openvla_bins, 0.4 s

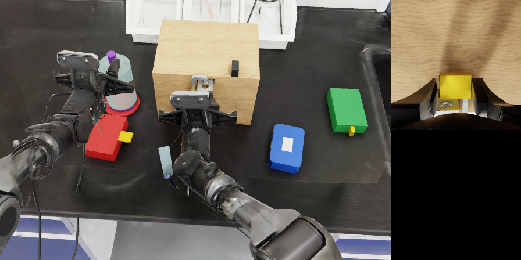R 9 -78 880, 3 -70 71, -100 -3 2, 39. L -204 -152 865, 15 -68 72, -99 -13 9, 36. Camera 816, 0 -57 -82

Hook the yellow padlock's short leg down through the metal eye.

128 132 134 128 128 128 0 128 128 128 128 128 128 103
